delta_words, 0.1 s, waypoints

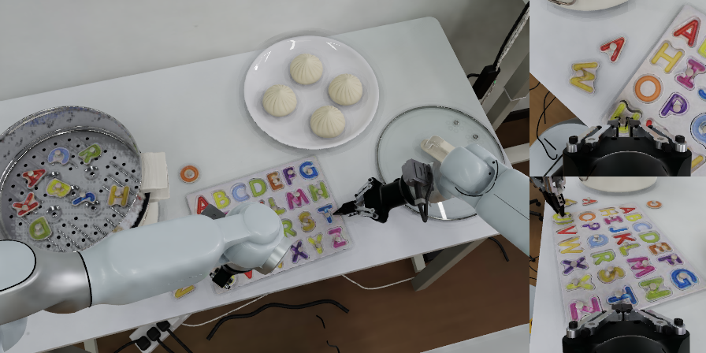R 153 1057 399, -72 70 -1, -3 0 100, 0. L -78 1043 261, -18 98 3, 56 8 83, 8. Camera 1071, 0 91 42, 100 0 0

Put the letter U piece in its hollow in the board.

R right 1 down 2 near 1 cw 1 tipright 1 L left 2 away 2 tipaway 0 close 8
